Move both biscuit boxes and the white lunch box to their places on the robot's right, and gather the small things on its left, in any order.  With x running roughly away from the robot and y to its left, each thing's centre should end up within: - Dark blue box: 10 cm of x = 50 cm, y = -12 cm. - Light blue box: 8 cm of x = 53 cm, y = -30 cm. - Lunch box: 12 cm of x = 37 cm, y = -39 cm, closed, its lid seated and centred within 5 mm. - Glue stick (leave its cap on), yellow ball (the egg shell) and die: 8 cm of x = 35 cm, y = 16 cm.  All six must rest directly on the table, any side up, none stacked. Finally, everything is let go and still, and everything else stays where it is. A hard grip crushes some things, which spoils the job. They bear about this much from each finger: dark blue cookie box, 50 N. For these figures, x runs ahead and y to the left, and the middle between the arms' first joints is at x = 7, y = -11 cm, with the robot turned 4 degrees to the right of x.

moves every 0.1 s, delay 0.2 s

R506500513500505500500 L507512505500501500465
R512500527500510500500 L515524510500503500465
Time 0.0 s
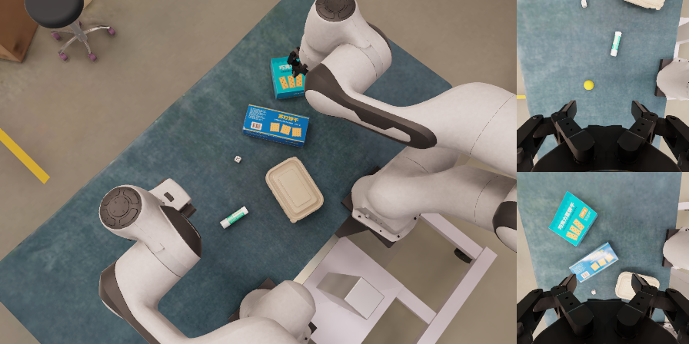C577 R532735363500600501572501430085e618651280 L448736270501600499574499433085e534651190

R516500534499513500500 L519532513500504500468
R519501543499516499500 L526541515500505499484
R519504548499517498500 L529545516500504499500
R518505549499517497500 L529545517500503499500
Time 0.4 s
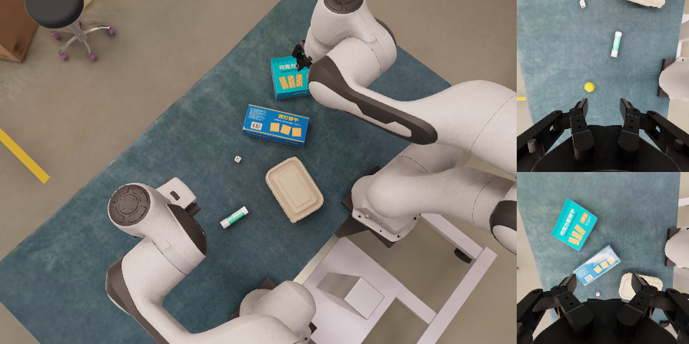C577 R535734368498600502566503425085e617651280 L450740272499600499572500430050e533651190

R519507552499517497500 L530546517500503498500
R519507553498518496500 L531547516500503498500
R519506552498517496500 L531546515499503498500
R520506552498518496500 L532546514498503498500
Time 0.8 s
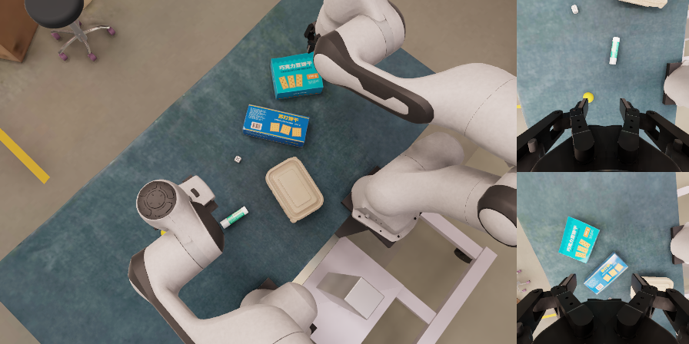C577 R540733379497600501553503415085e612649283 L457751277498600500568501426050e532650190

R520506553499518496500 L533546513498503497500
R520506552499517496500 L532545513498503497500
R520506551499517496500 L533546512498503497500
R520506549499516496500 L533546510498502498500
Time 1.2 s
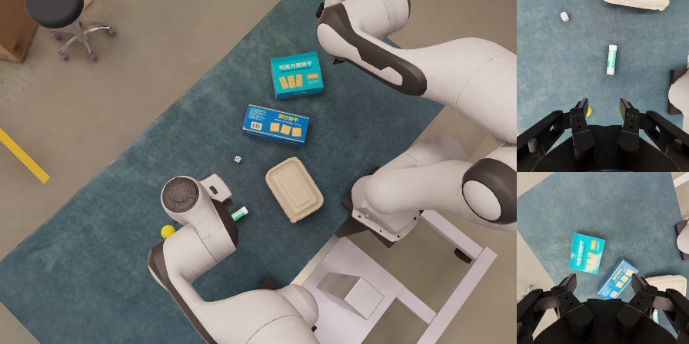C577 R545733392497600500538501408085e606646290 L465762281499600499564500423050e528648193

R519506546499515496500 L531544509497502498500
R515506536499512496500 L525535506497501498500
R510506525499508496500 L522530504498501497500
R506505516499505496500 L519526504
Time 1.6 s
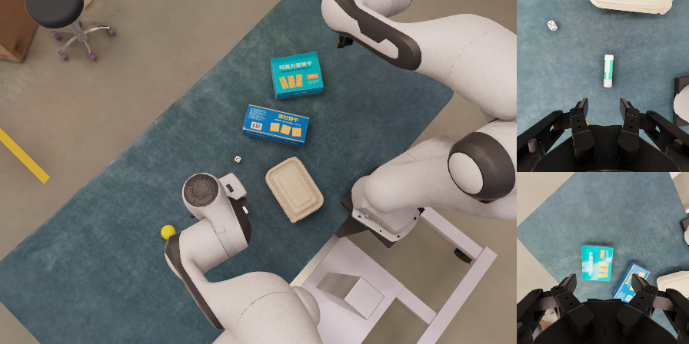C577 R550733404497600500524501403085e601644297 L473773284499600498560499420050e523646199

R504505510500503496500 L518524503499500498500
R504504507500502497500 L517522501
R504504506500501497500 L516520500
R504504506500501497500 L515518500499499499500
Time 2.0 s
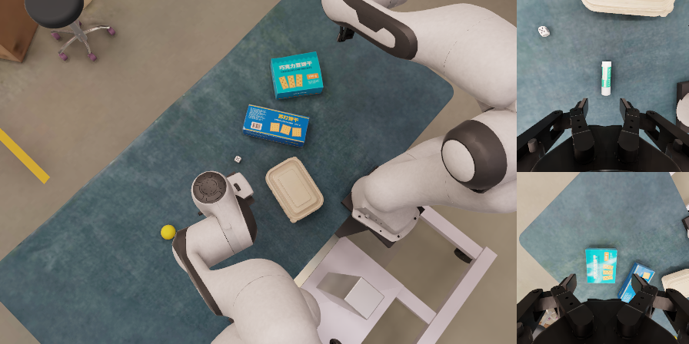C577 R551734408498600499520500402085e599644300 L477778286500600497558498419050e519644204

R503504506500501497500 L514517500
R502504505 L514517500499499498500
R501503504 L514517500
R500501502 L513516499
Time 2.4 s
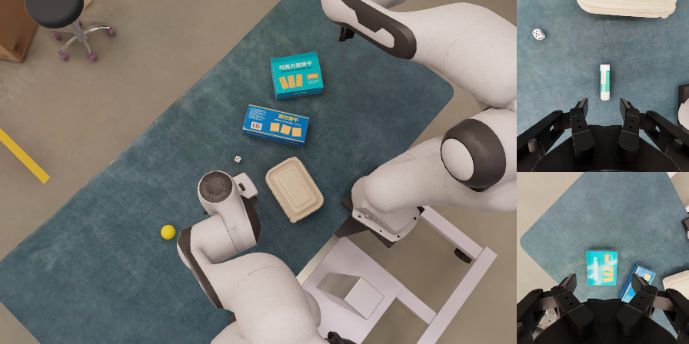C577 R552734408499600500520500402085e599644301 L479781286499600496558497418050e518643207

L511513499
L509511498
R500499498 L508509498
R500499498 L508508498
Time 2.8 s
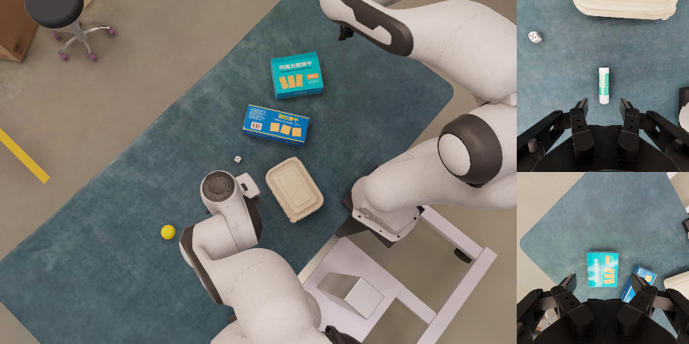C577 R552735410501600499519499402085e598643303 L480783286500600496557497418050e516643209

R500499498 L508508498
R500499498 L507507498
R500499498 L505506499
R500499498 L502503500
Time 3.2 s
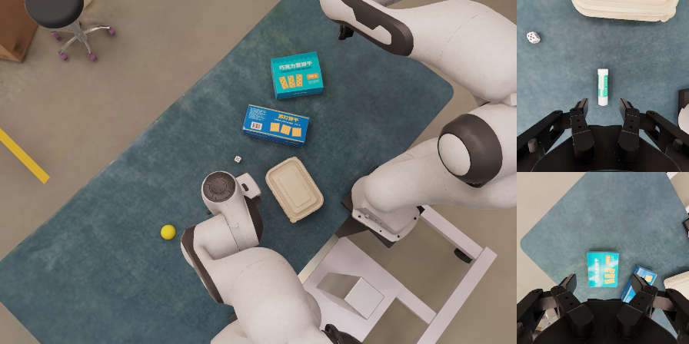C577 R552735410501600499519499402085e598643303 L481784286501600496558496418050e516643210

R500499498
R500499498
R500499498 L499498501
R500499498 L499498501
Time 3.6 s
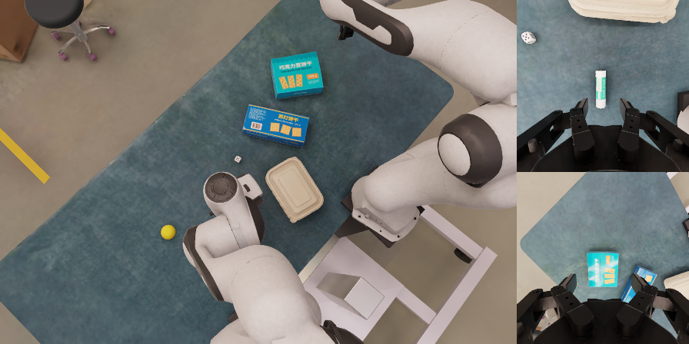C577 R552735410501600499519499402085e598643303 L482786286501600495558495419050e515643211

R500499498 L499498501
R500499498 L499498501
R500499498 L499498501
R501499498 L499498501
R501500498 L499498501
R501500498 L499498501
R501501498 L499498501
R501501498
R500502498
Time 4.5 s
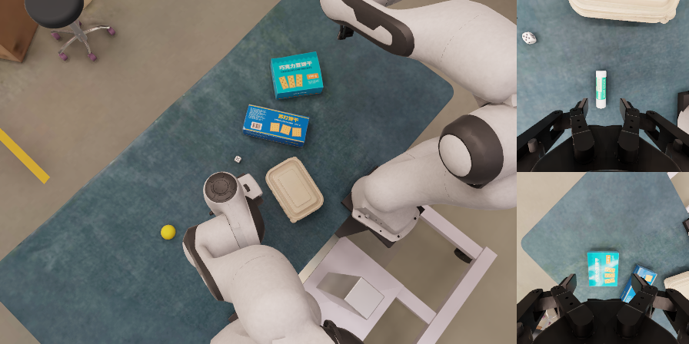C577 R552735410500600500519500402085e598643302 L482786286501600496558496419050e515643211

R500501498
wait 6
L499505500e495499507
L498520502e480498527
L498541504e463500553
L499561502e449505580
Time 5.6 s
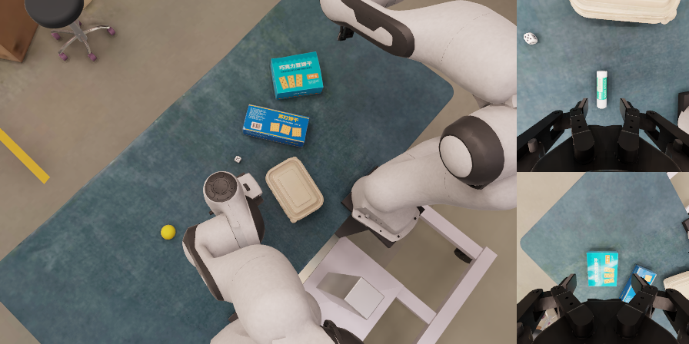C577 R552735409500600500519500402085e598644302 L482786286501600496559496419050e514643213

L503574497e444511596
L506569494496501499500e452515591
L506551494496501499500e467515568
L504531499497501499500
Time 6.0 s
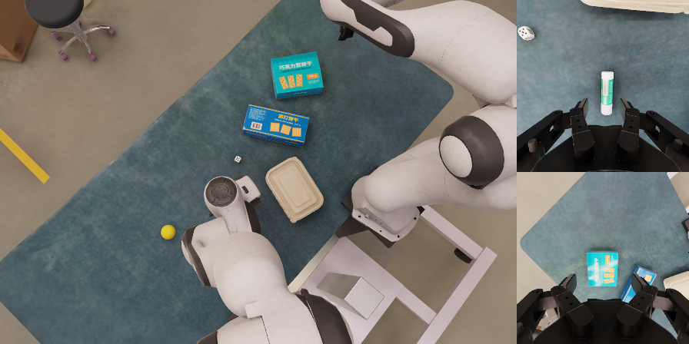C577 R552735409500600500519500402085e598644302 L481797287500600498559499419050e506643224

L501514505
L500505507
L500503506
L501504503
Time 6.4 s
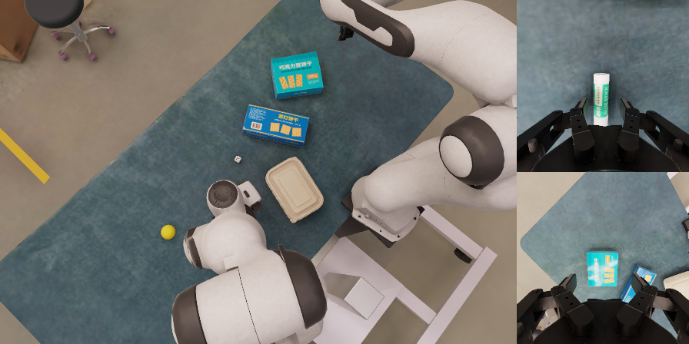C577 R552735409500600500519500402085e598644302 L482806285502600495559495420050e498646237

L501504501
L501504501
L501504500
L501504500
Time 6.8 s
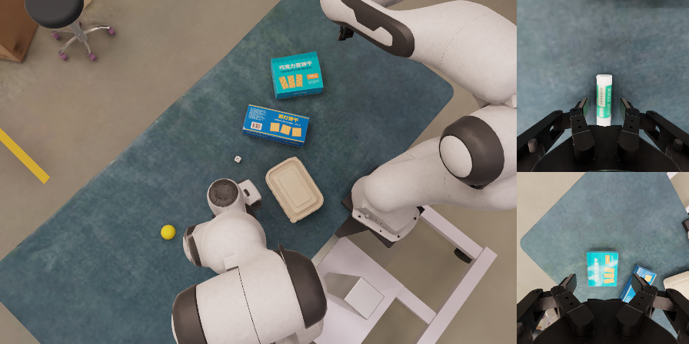C577 R552735409500600500519500402085e598644302 L482806286501600495559495419050e499646237

L500503500
L500502500
hold
hold
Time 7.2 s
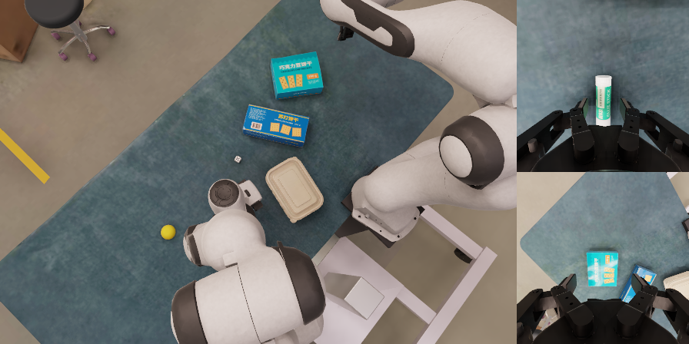C577 R552735409500600500519500402085e598644302 L482807286501600495558495419050e498646238

hold
hold
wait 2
L500499500500500500460
L500499500500500500460
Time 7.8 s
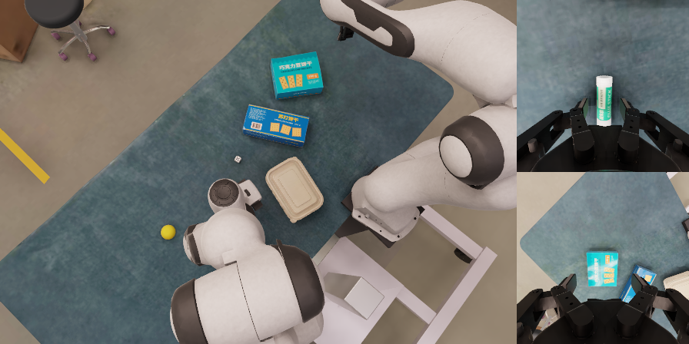C577 R552735409500600500519499402085e598644302 L482807286501600495558495419050e498646239

L500499500500500500460
L500499500500500500469
L500499499500500500477
L500499499500500500477
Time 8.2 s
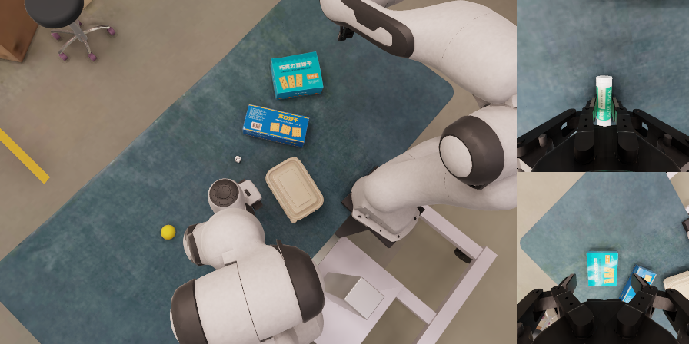C577 R552735409500600500519500402085e598644302 L482807287501600495558495419023e498646239

L500499499500500500477
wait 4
L500490499
L500481499
L500468499
L500457501
L500462501
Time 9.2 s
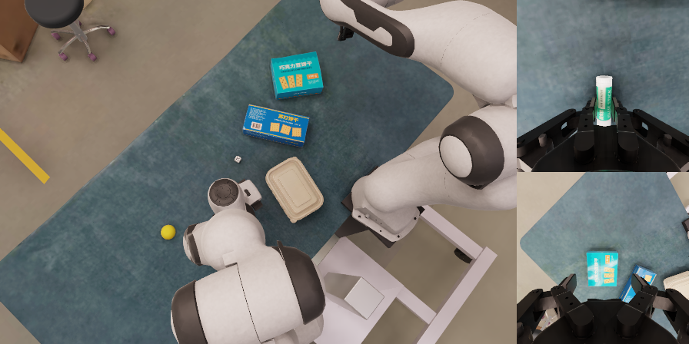C577 R552735409501600500519500402085e598644302 L482806286501600494558495419023e499646237

L502471501
L504483499
L506493495501501499478
L507498494501501499479
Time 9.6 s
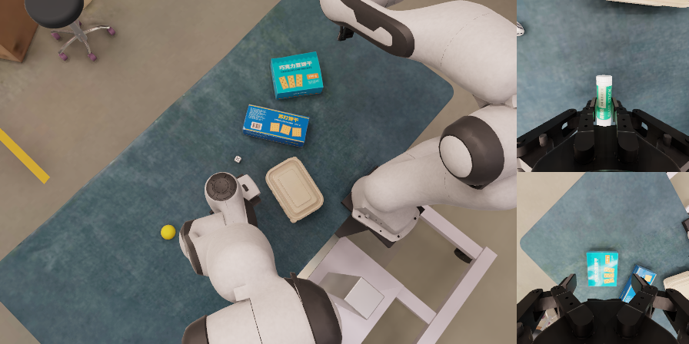C577 R552735409501600500519500402085e598644302 L481797288500600494559495420022e503643227

L507499494500501499478
L505498495
L503497498
L501496500
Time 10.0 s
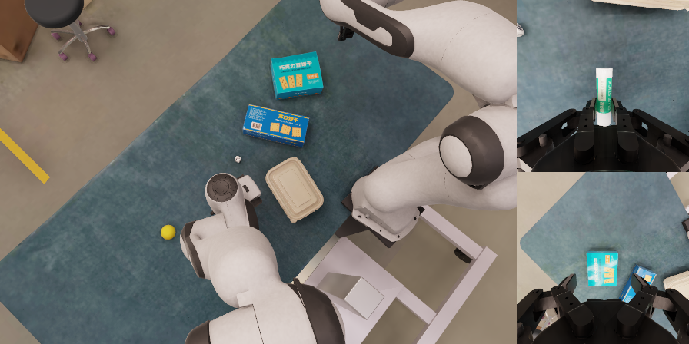C577 R552735409501600500519500402085e598644302 L482797287501600494559495420023e504643225

L500496500
L499498500
hold
hold
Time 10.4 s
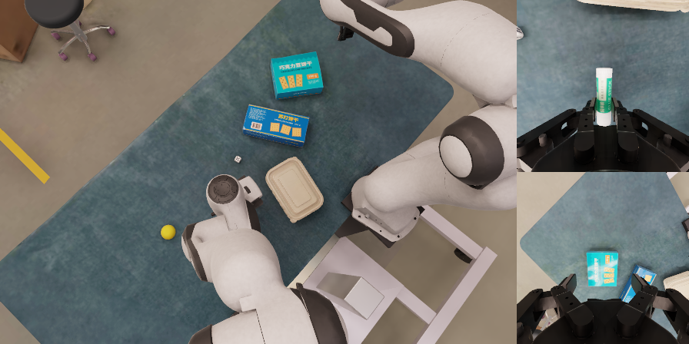C577 R552735409501600500519500402085e598644302 L482796286501600495559496419023e505643223

hold
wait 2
L489501495499494499490
L478501488498488499490
L466501481497482498490
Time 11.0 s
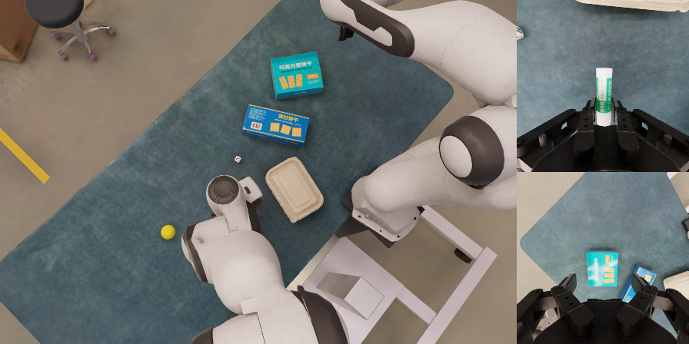C577 R552735409501600500519500402085e598644302 L482795286501600495559496419023e505643223

L458500476496478498490
L456500473496475498490
L457499473495475499490
L459500472495475499490
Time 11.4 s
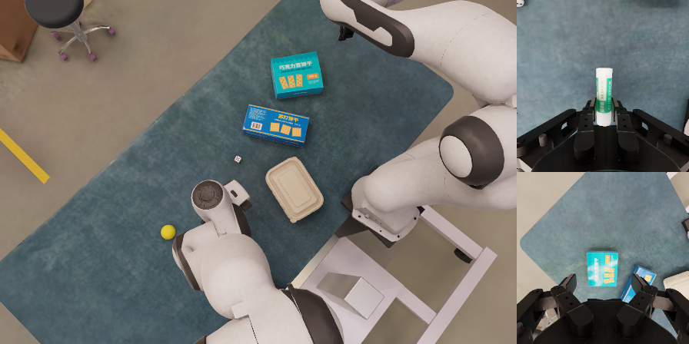C577 R552735409501600500519500402085e598644302 L475796280504600493569492429023e503643222

L460501472495476500490
L464510475496479500490
L468519477496482500490
L477526485496488501490
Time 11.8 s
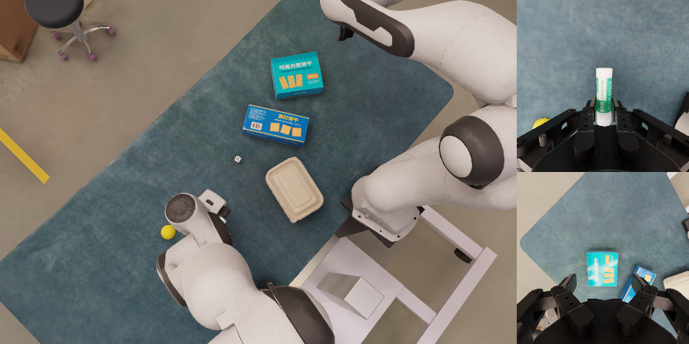C577 R552735409501600500519500402085e598644302 L465797271509599491584487447023e501643221

L484531491496492501490
L489530497496496501490
L491527500497497501490
L491521502497497501490
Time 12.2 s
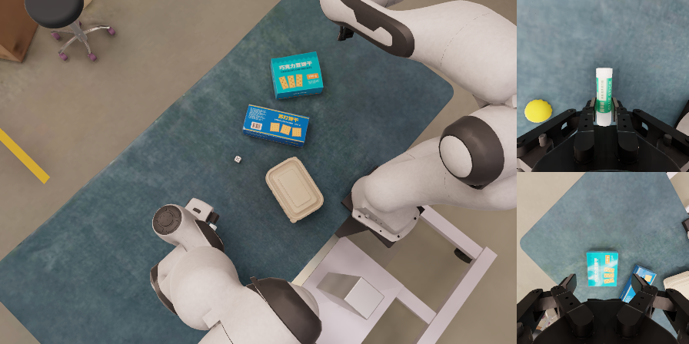C577 R552735409501600500519500402085e598644302 L460799266511599491589486456023e498643223

L490516504498498501490
L490512505498498501490
L491510505499498501490
L491509505499498501517
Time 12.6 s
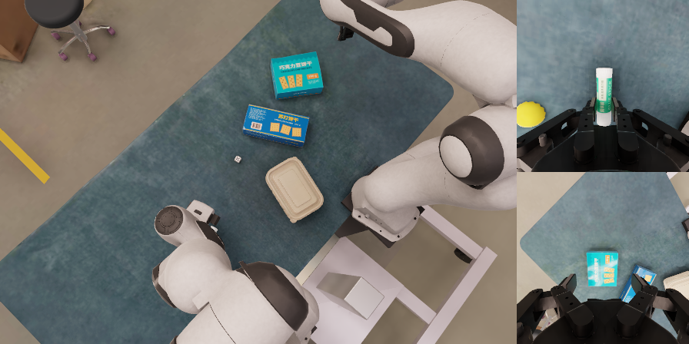C577 R552735409501600500519500402085e598644302 L460804265511599489589485457023e494644228

L492509504499498501517
L492509504499498501517
L493509503498498501510
L495509501
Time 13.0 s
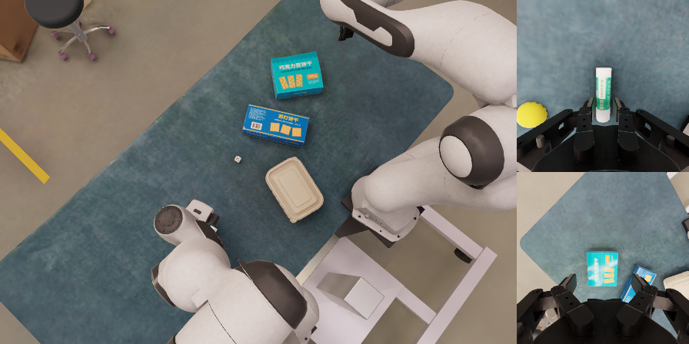C577 R552735409501600500519500402085e598644302 L460804266511599490589486457035e493645229

L497507499
L499504498
L500501498
L500498499
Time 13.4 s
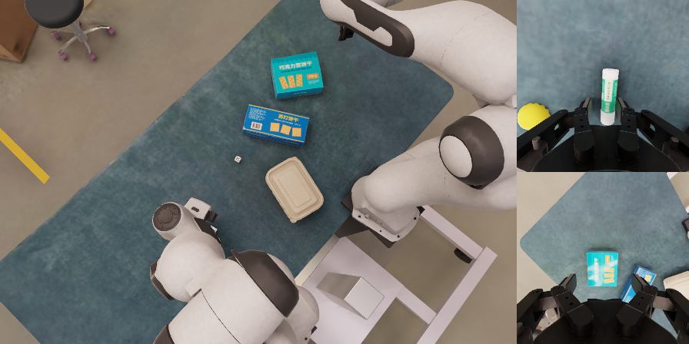C577 R552735409501600500519500402085e598644302 L458807266511599488590485459040e491646232

L500496499
L500496499
L500478499
L500460499
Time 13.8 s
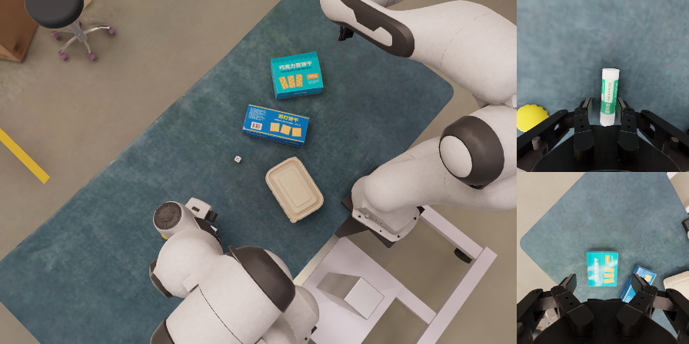C577 R552735409501600500519500402085e598644302 L458807266511599487590485459040e490646233

L501447499
L501440500
L502439499
L504442497
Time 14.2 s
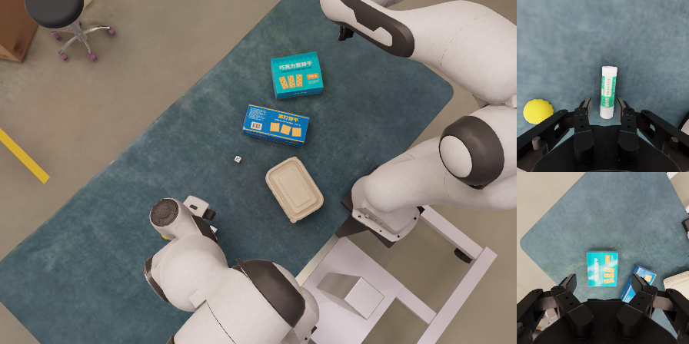C577 R552735409501600500519500402085e598644302 L457803266511598486590484459040e493645229

L505459495
L505475494
L506488494
L507497493
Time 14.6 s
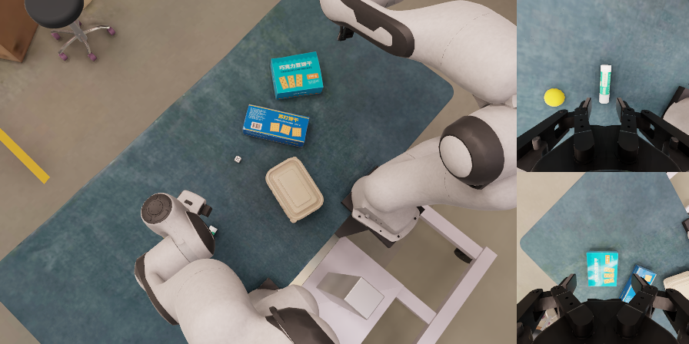C577 R552735409501600500519500402085e598644302 L456786268510599488590486459040e506642212

L508500492
L507500492
L506499494
L504498496
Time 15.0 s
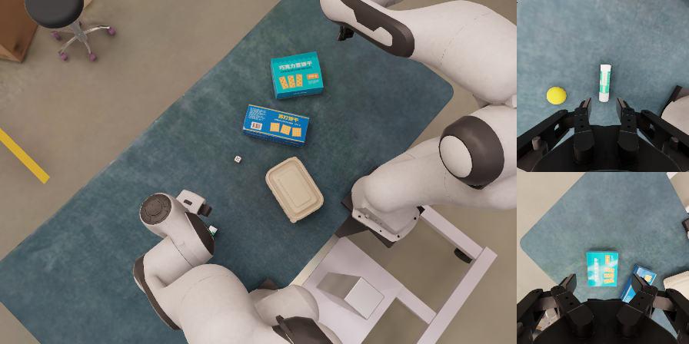C577 R552735409501600500519500402085e598644302 L456784268510599488590486459040e508642210

L502497498
L501496500
L501497500
hold
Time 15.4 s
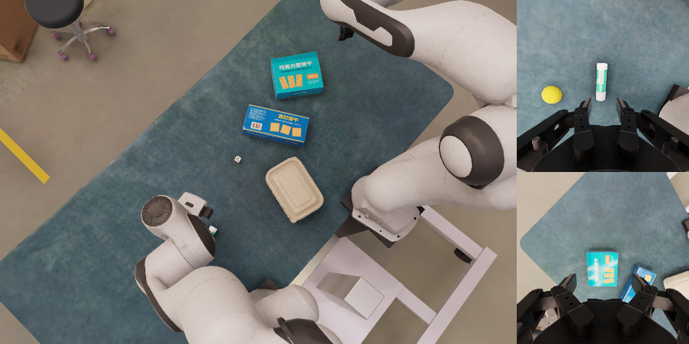C577 R552735409501600500519500402085e598644302 L458785266511599487590485459040e509643209

hold
hold
hold
hold
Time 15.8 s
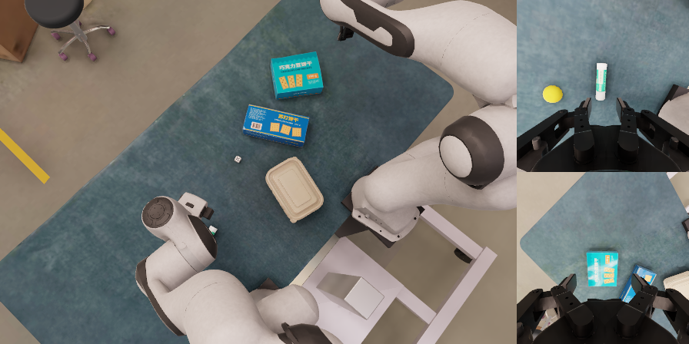C577 R552735409501600500519500402085e598644302 L458784266510599488590486459040e510643207

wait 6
L498500510501500501500e495499506
L497498533501500503500e486498518
L500496569502500505500e476498537
L510496609503499507500e467500560
L528501642505499507500e463504584
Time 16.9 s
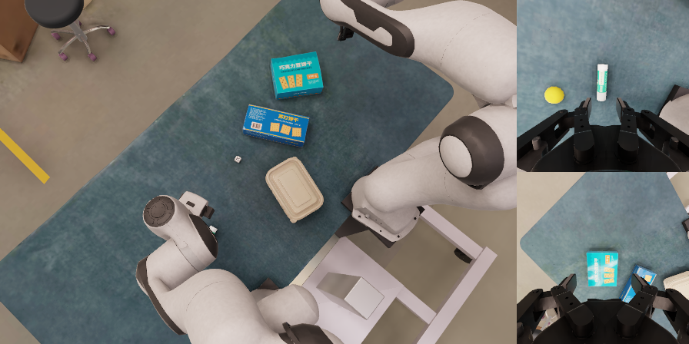C577 R552735409501600500519500402085e598644302 L458783268508599489590488458040e509643209

L528508615503499504500e468505577
L545517619503499501500e473511587
L557523614504498499500e482517588
L564522609505498499500e491520582
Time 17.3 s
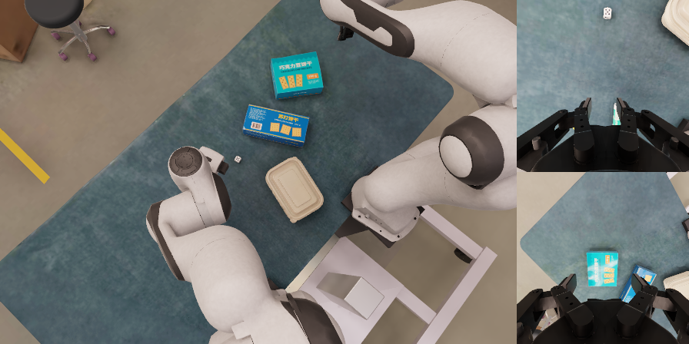C577 R552735409501600500519500402085e598644302 L462778297499600495590499457040e505642218

L558519588504498498500e496519566
L537515557502498498500e500515546
L513511531501497499500
L496506515501496499500
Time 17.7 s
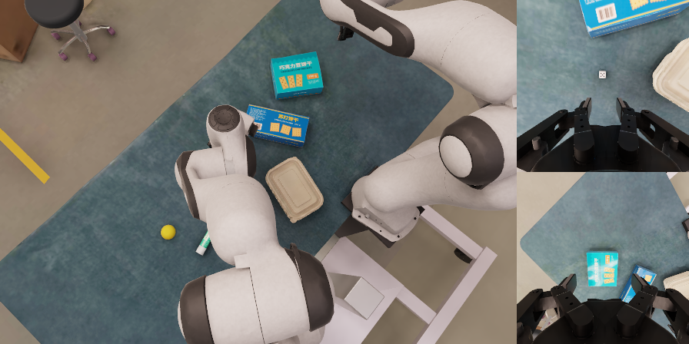C577 R552735409501600500519500402085e598644302 L482783328498600499589501455040e501646239

L492502508501496499500
L495501508502497499500
L499501508
L502501508
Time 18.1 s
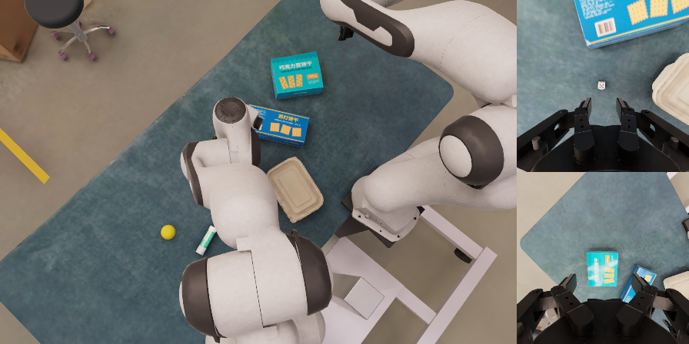C577 R552735409501600500519499402085e598643302 L483785332499600499590501456040e501648244

L503502506
L502503504
L500503503
L499503501
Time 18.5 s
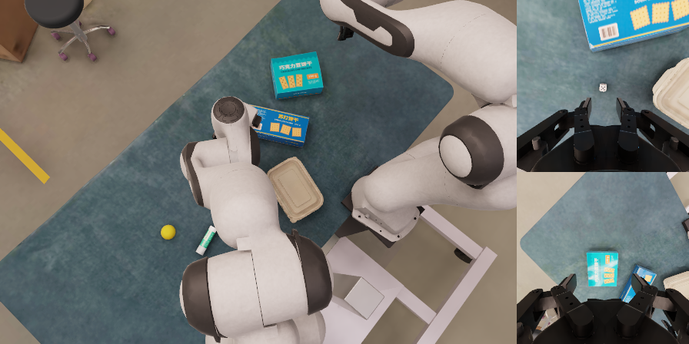C577 R552735409501600500519499402085e598643302 L483785333499600500591501458040e501648244

L498502500
hold
hold
hold
